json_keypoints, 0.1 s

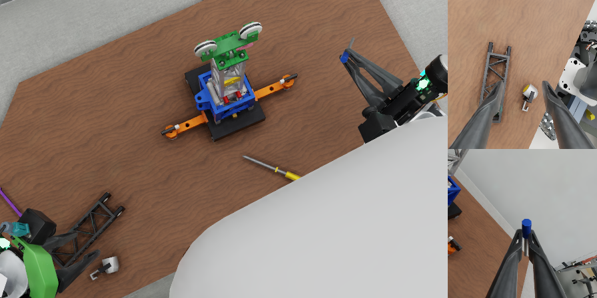R 279 -193 185, 96 27 -2, 20 -65 74, 7. L 232 212 110, 12 -67 -74, -86 -44 26, 40. Camera 151 45 817, 15 -8 -99, -45 -89 0
{"right": {"points": [163.5, -226.2, 187.2, 276.2, -184.7, 175.0, 281.6, -202.3, 195.0]}, "left": {"points": [217.9, 292.3, 198.6, 206.0, 199.1, 118.2, 257.5, 225.4, 102.4]}}

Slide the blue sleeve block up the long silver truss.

{"right": {"points": [164.6, -215.4, 193.5, 278.8, -179.6, 180.2, 283.2, -194.7, 192.7]}, "left": {"points": [222.4, 292.6, 195.7, 209.8, 203.7, 110.5, 263.5, 229.9, 97.2]}}
